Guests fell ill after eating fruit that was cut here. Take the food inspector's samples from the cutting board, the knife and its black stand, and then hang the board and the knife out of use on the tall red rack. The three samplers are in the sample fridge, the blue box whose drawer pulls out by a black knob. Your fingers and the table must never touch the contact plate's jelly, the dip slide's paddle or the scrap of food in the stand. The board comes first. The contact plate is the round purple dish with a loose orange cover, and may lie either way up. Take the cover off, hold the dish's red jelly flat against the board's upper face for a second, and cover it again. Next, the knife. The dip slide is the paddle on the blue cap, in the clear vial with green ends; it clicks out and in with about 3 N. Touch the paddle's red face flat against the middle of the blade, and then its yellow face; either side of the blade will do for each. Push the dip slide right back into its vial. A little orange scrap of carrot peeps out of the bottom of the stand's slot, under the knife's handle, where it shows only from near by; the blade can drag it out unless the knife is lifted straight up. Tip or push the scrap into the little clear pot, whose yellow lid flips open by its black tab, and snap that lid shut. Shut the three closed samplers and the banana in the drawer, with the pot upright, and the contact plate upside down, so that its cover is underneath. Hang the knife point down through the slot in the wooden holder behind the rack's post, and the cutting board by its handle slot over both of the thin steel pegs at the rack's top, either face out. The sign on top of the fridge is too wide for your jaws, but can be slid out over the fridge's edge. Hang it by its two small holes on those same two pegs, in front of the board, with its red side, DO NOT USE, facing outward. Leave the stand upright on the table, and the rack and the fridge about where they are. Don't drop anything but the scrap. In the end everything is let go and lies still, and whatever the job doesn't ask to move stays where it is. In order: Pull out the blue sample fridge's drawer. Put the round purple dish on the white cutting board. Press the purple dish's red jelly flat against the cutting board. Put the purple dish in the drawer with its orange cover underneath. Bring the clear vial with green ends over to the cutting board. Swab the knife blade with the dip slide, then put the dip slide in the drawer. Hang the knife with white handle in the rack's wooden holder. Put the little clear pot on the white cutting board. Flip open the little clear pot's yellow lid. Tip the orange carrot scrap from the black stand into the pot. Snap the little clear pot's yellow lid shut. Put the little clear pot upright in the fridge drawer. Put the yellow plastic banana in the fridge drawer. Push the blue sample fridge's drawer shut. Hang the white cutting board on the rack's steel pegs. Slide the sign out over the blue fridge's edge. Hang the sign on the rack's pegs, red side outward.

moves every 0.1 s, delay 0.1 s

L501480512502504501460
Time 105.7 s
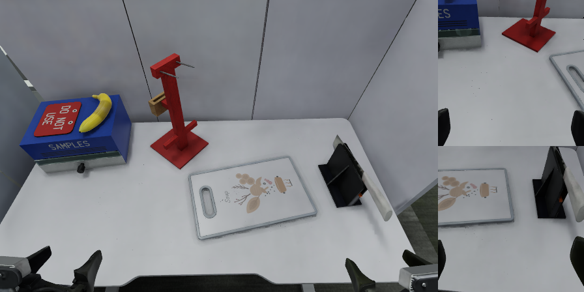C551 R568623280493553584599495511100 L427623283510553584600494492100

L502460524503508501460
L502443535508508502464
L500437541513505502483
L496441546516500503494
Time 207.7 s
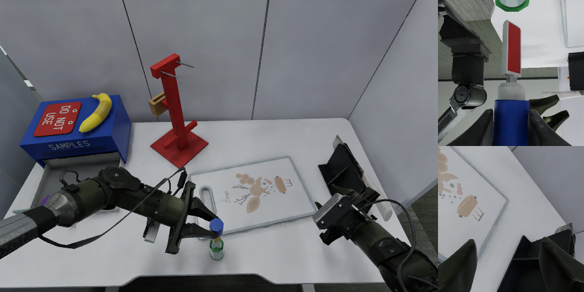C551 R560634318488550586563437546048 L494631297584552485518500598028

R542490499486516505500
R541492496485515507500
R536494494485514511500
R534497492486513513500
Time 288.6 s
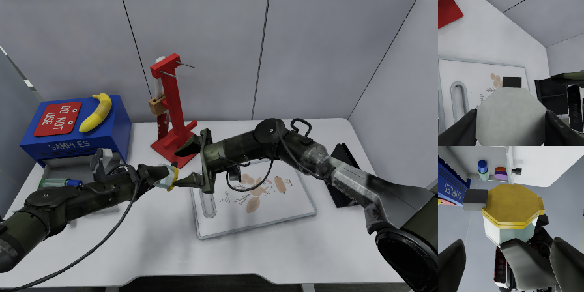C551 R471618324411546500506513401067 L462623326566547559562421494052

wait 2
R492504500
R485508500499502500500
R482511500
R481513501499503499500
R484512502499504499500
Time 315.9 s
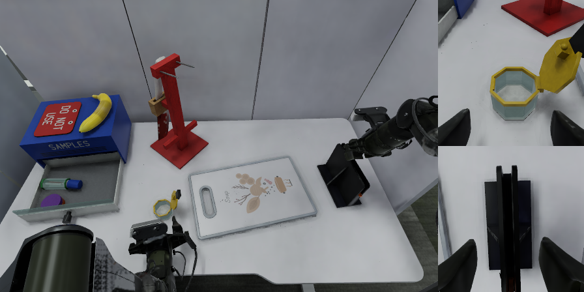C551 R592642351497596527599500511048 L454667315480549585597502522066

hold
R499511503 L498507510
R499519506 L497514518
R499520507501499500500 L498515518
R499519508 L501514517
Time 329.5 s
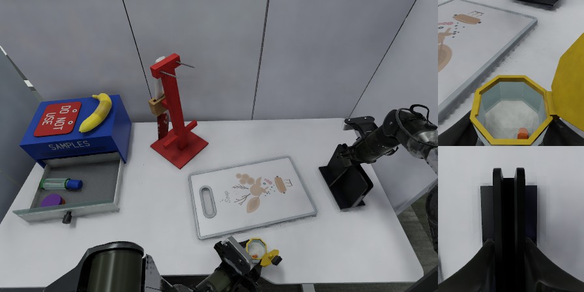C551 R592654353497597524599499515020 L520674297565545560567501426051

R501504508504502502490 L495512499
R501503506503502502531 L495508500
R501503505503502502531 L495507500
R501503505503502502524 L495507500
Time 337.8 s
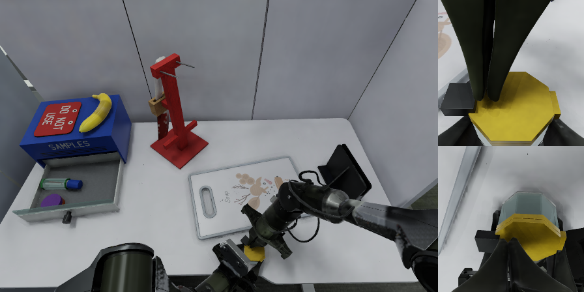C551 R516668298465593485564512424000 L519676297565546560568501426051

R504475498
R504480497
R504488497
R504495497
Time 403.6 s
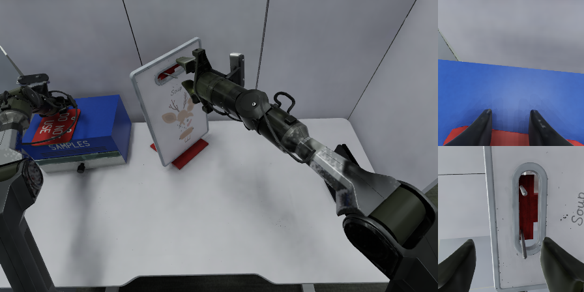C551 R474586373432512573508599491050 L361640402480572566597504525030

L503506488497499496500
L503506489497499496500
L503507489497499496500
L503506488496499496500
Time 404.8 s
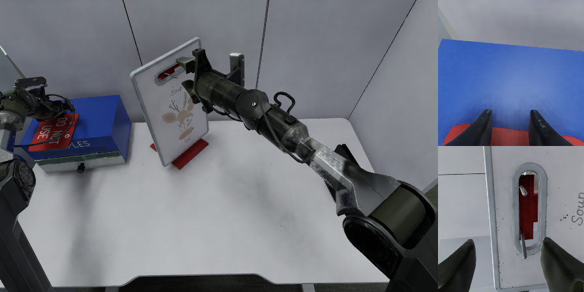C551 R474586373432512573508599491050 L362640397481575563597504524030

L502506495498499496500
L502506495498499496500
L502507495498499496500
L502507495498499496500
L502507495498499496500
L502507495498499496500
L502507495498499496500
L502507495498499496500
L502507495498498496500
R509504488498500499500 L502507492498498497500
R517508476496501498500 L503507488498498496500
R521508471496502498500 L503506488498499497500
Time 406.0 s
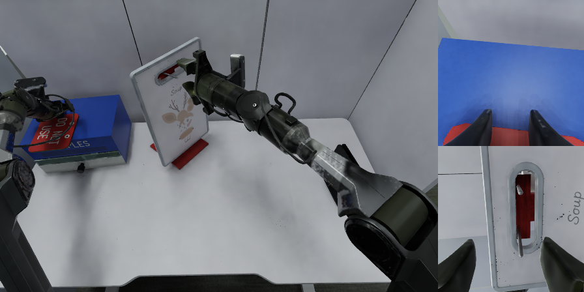C551 R475587372432514572509599489050 L362640396481575563597504524030

R521511470496504498500 L502506491498499497500
R519517470496505497500 L501506494499499497500
R516521471496505496500 L501506495499498496500
R515524471497504497485 L501498497499498496500
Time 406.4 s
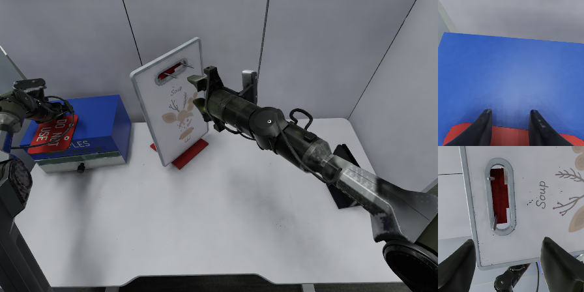C551 R481592362435520573512598483050 L363640395481575563597504524030

R516524470498503498485 L501490499499498496500
R516523471498503499492 L501486500498498496500
R515520474 L501476497502499498500
R511513481501499502500 L501477498504499500500
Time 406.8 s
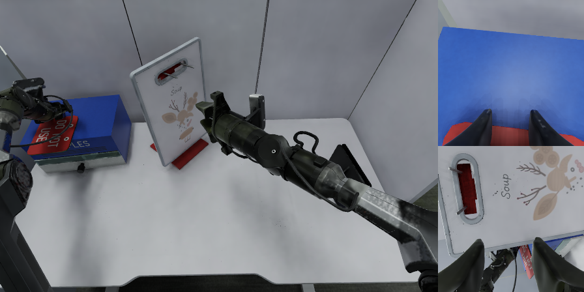C551 R486601352439527574515596477036 L363639394483578560597503524030

R511514478501498503500 L501467496509499502500
R511515476500497503500 L501458496511500503500
R514519472499495504500 L503457490511502509500
R514521469497494505500 L504455487512505514500
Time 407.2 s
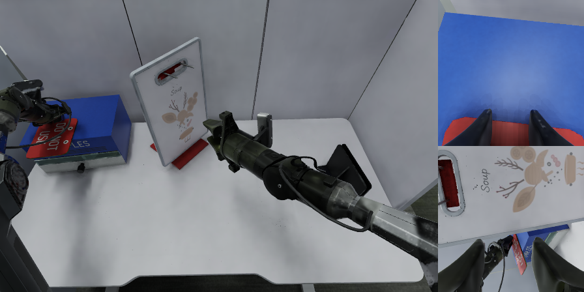C551 R490609344437528572514596475036 L364639388483580558597503524030

R512520469497493505500 L504453486513506517500
R508510481498495504500 L504452486513509522500
R504501491500497503500 L505452485514510526500
R502496497 L505451486514512528500
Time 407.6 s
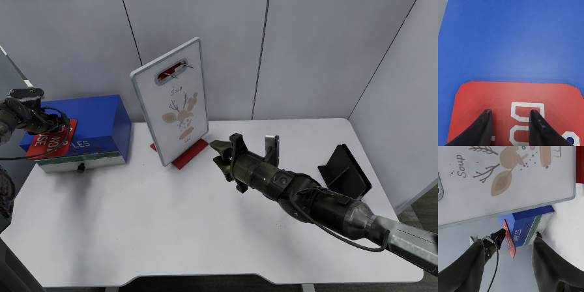C551 R493615336432529567512595472036 L366638379478579558597514517030

R502495498 L506451487515513529500
R502496499 L506452489515514528500
R502497499 L506453490515515528500
R502498499 L506454492515515528500
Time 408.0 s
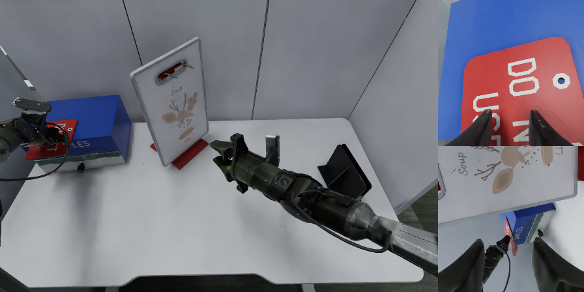C551 R493614336431528567511595473036 L368637368468571563592540501030

L506455492516515528500
L505456493516516528500
L505458493516516527500
L505459494515516527500
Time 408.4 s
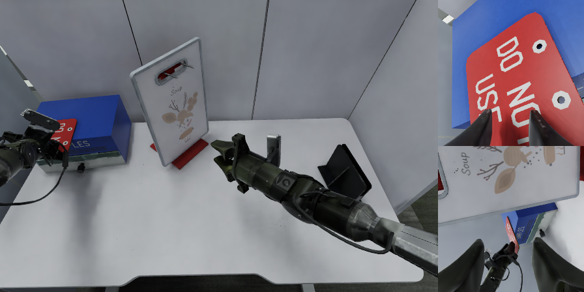C551 R493614336431527567511596473036 L370637361464562570580559488030

L503460494515516526500
L503460495516516526500
L502461496516516527500
L503462497516516527500
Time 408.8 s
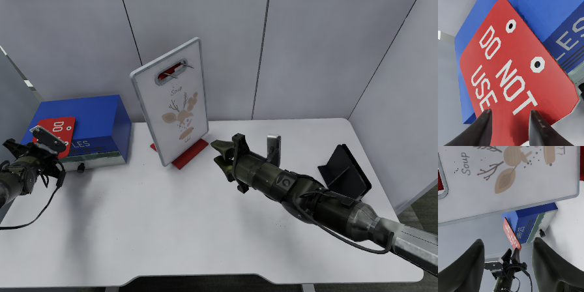C551 R493614336431527567511596473036 L372639354465552578559577476030

L502463497516516527500
L501465499517517526500
L501467500517518526500
L500471502518518525500
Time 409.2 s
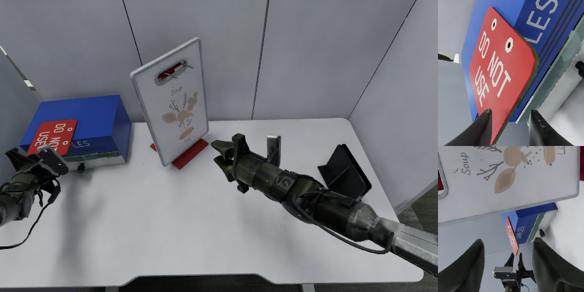C551 R493614336431527567511596473036 L372640349469541586535589470030

L499475504517517522500
L499473506516514518500
L498472508516511515500
L498471509516509512500
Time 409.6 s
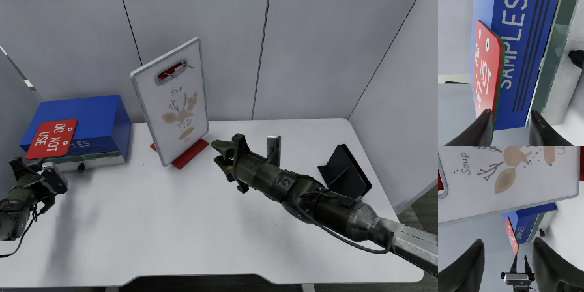C551 R493614336431527567511596473036 L371644347478532592516594471030

L497472510516509511500
L497472509516508510500
L497472509516508510500
L496471510516507510500
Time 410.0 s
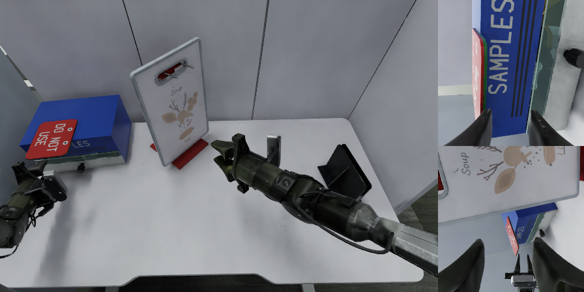C551 R493614336431527567511596473036 L371646347483528594510596473030

L496468510515505509500
L496465510514504508500
L495462510513502507500
L495462510513501506500
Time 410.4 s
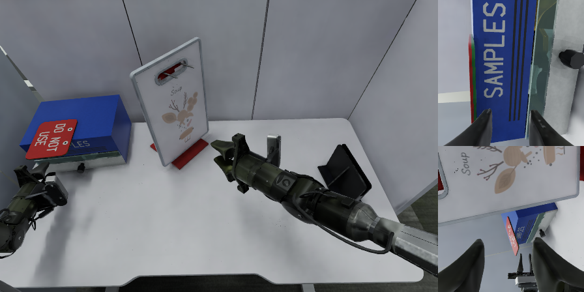C551 R493614336431527567511596473036 L371648347486525596506597475030

L495463510513501506500
L495463510513501506500
L496467508511501505500
L497476505508500503500
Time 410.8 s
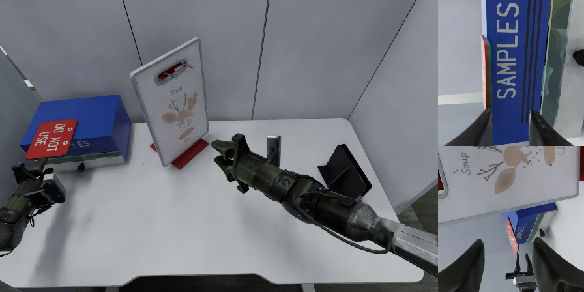C551 R493614336431527567511596473036 L371644349487519597503598481030

L498486502504500501500
L499494501
hold
hold
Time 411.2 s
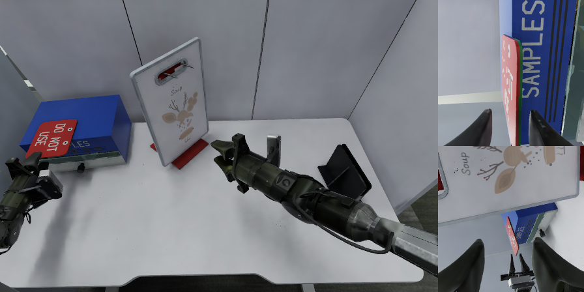C551 R493614336431527567511596473036 L370639350487514598501599486030

hold
hold
L500502505
L499503510
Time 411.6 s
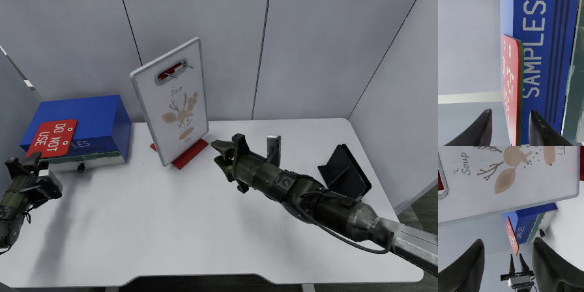C551 R493614336431527567511596473036 L370639350487514598501599486030

L499505514
L499509516
L499511516
L499511516
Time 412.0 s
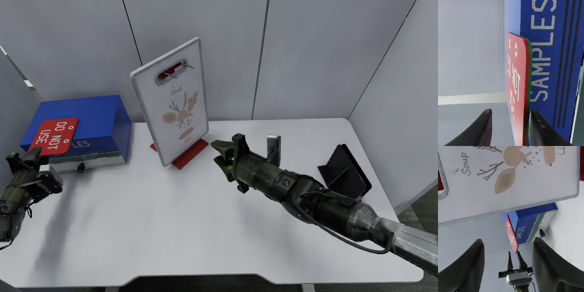C551 R493614336431527567511596473036 L369638354486512598501599488030

L500511511
L501510506
L501509503
L501505502498500501470
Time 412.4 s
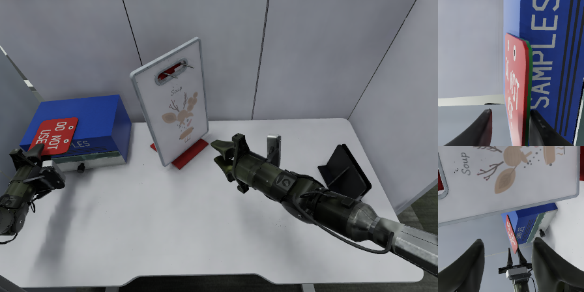C551 R493614336431527567511596473036 L369639357486512598501599488030

L501502502498500501470
L501499501499500500484
L501496501499500500495
L502497500498500500495
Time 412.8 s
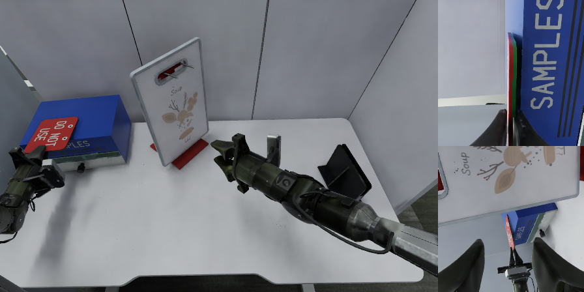C551 R493614336431527567511596473036 L368637358486511598501599489005

L502498499497500500495
L502499499
hold
L502501500
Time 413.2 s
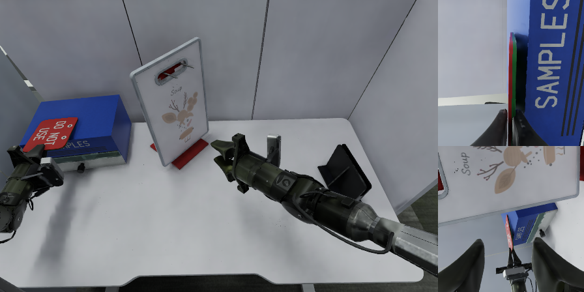C551 R493614336431527567511596473036 L368636358486513598501599487005

L502501500
hold
L502501500
hold
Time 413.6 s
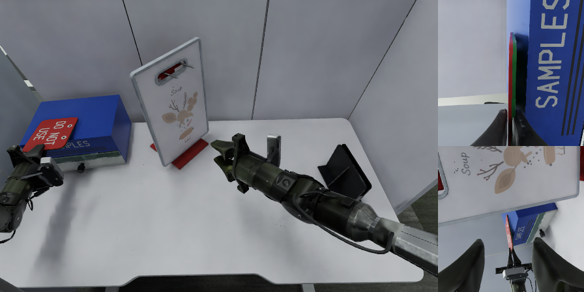C551 R493614336431527567511596473036 L368636357486513598501599487005

L501502500
L501502500
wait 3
L502487493
L503472486
L516471482498503499496
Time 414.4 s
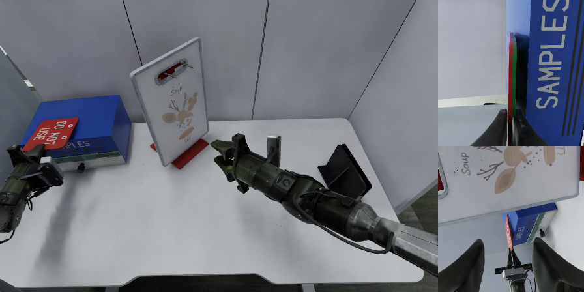C551 R493614336431527567511596473036 L370635357487515598500599485005

L526473481498506498496
L533480482497507497496
L537485483496509497496
L539488484496509497496
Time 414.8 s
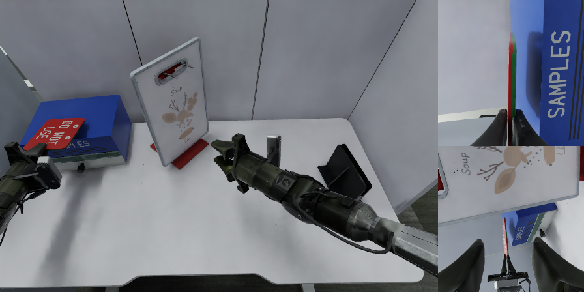C551 R493614336431527567511596473036 L378628351494520598499598480005

L541489484496510497496
L529492489498507497496
L529492488498507497496
L532492486497508497496
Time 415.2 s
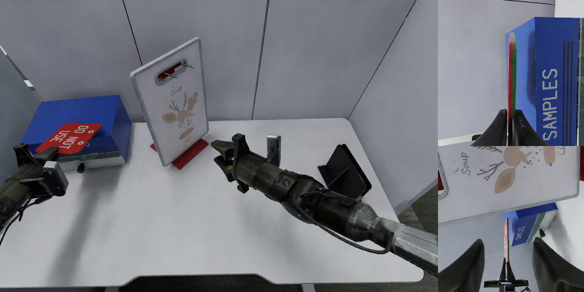C551 R493614336431527567511596473036 L391626346505526596498597474005

L539491483497510496496
L529493488498508497496
L530494487499508497496
L533492484499509496496
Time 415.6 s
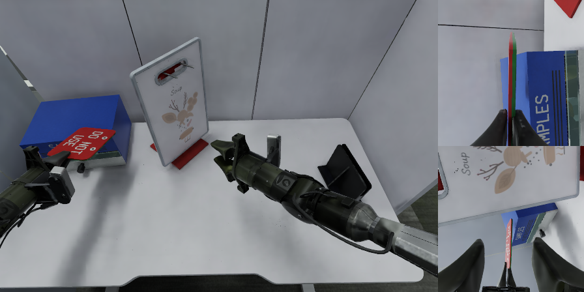C551 R493614336431527567511596473036 L401625341514531594496595470005

L541491481499510495496
L531491486500508496496
L532492486500509496496
L535492484500509495496
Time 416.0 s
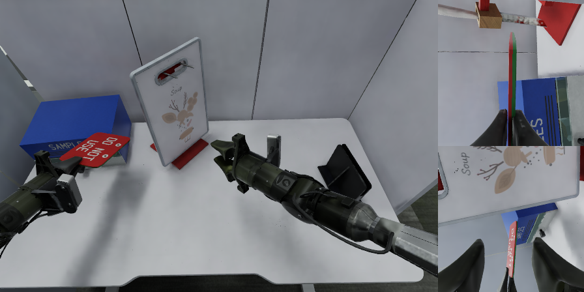C551 R493614336431527567511596473036 L411623336523533591494594468005

L542492481499511494496
L532493486500509495496
L532493487500509495496
L536493486501510494496
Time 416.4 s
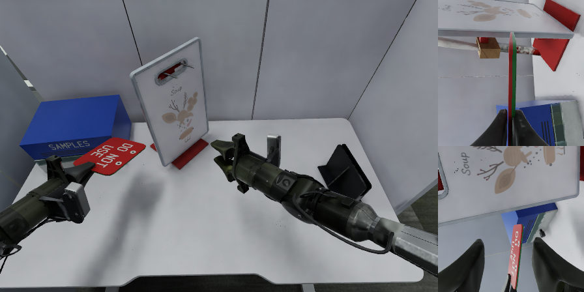C551 R493614336431527567511596473036 L421622330534534588492594467005

L543492483501511493496
L532493487501508494496
L533493491501508493496
L537493494501509492496
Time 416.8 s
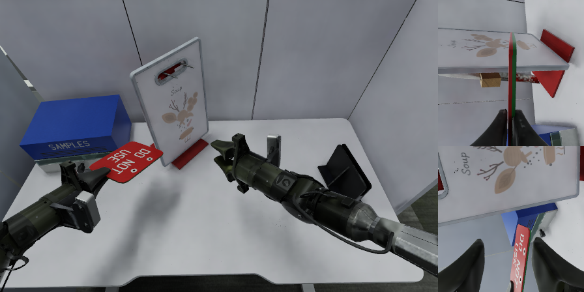C551 R493614336431527567511596473036 L433621326544533583492594467005

L543493494502511491496
L528493497502506492496
L528492505503505491496
L531492512503506491496
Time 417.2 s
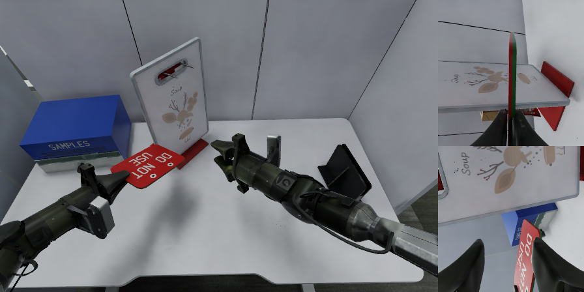C551 R493614336431527567511596473036 L445621324555529578494595469005

L538492516504507489496
L525493514503504491496
L522491521504503491496
L521490526504503491496
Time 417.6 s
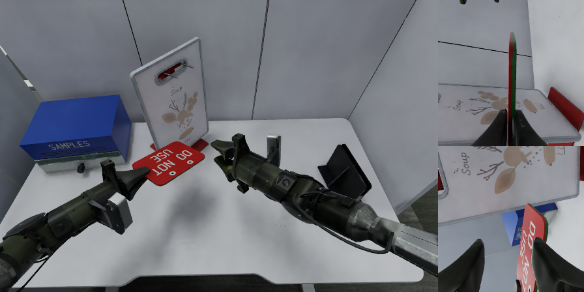C551 R493614336431527567511596473036 L455621327564524573499596471005

L522490528504503491496
L518489524504502491496
L515488520504502492496
L512488518504502493496
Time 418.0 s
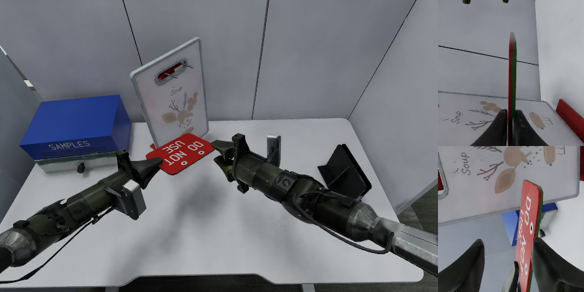C551 R493614336431527567511596473036 L461621334567520572502596471005

L510488516504501493496
L508489514504501493496
L507489513503501494496
L506489512503501494496
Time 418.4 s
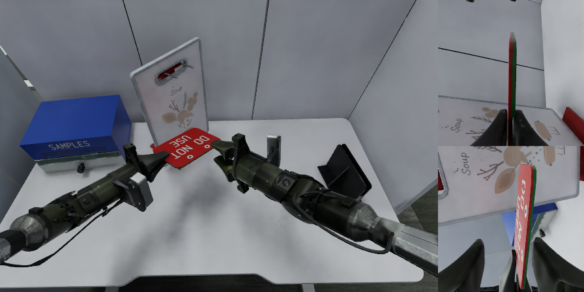C551 R493614336431527567511596473036 L464621338569517571505596472005

L506489511503501494496
L506489510504501494496
L506488509504500495496
L504488507503500495496
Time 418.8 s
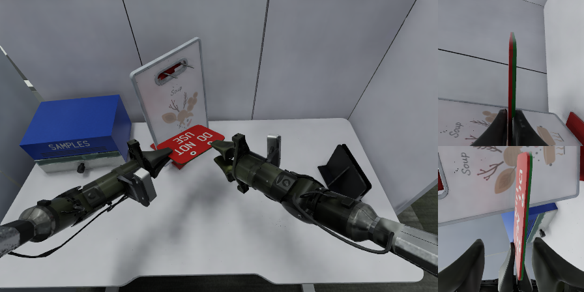C551 R493614336431527567511596473036 L466621341570515570507596473005

L502489505503500496496
L500490504502500496496
L500491504502500496496
L500491504502500496496
L500491503502500496496
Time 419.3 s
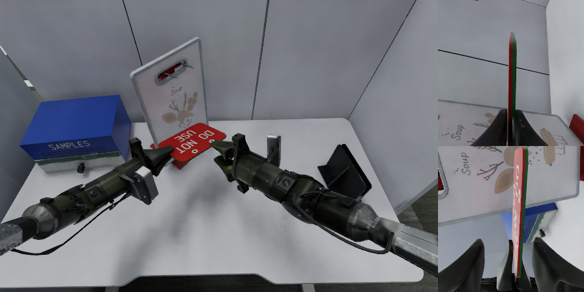C551 R493614336431527567511596473036 L467620341570514570507596474005

L499492503502499496496
L499494502501499497496
L499497502
hold
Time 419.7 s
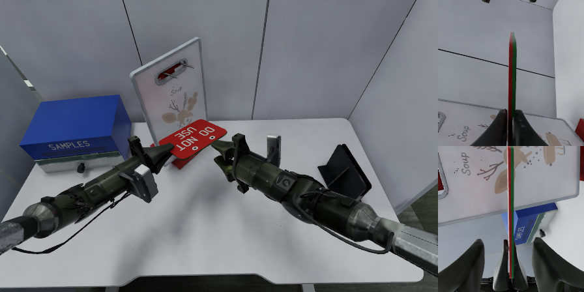C551 R493614336431527567511596473036 L467618342571510570510596475005

hold
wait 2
R491503508
R484505515
R483505516
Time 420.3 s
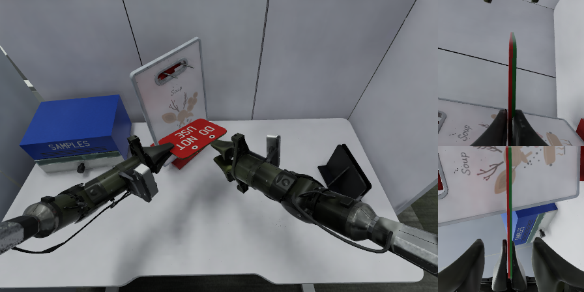C551 R492615337431527567512596474036 L467618342570510570511596475005

R483505516
R484505514
R485504512
R487504510
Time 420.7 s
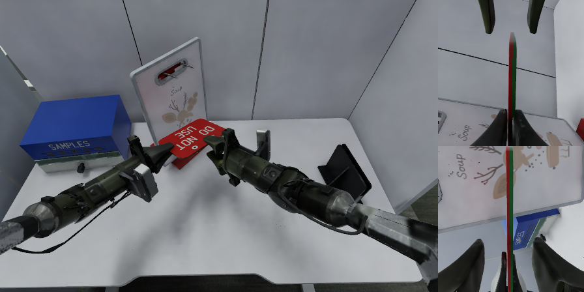C551 R488616342431527567512596474036 L467618342570510570511596475005

R489503509
R491502506
R491502505
R491502505
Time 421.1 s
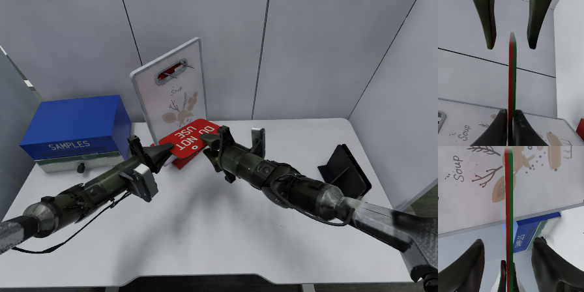C551 R486617344432527568512596473036 L467618342570510570511596475005

R490502506
R490502506
R492501504
R493500502
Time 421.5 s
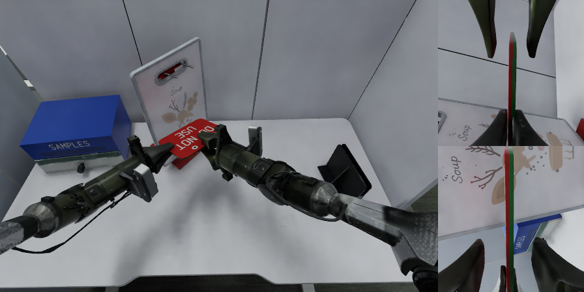C551 R484618346432527568512596473036 L467618342570510570511596475005

R495500500500500501463
R495500500500500501463
R495500500500500501478
R496501500500500501495
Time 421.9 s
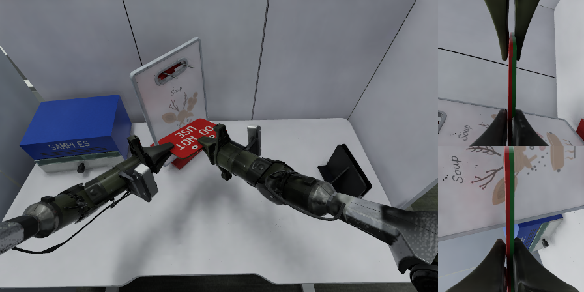C551 R484618346432527568511596474005 L467618342570510570511596475005

R496501500500500500495
R497501499500500500495
R497501499
R498501499
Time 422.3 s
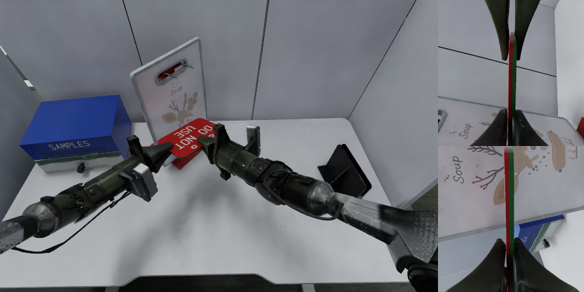C551 R484618347432526568511596474005 L466618342570510571511596475005

R498501499
R498501499
R499501499
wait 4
L501500499500500500529
L501500499500500500529
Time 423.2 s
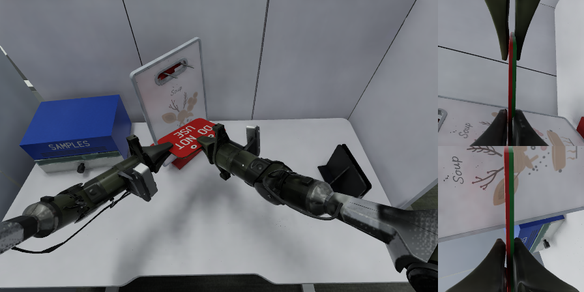C551 R483618347432526568511596474005 L466618342570510571511596475008

L500500500500500500521
R505496503 L497500501
R505496503 L497500501
R504496503 L497500501
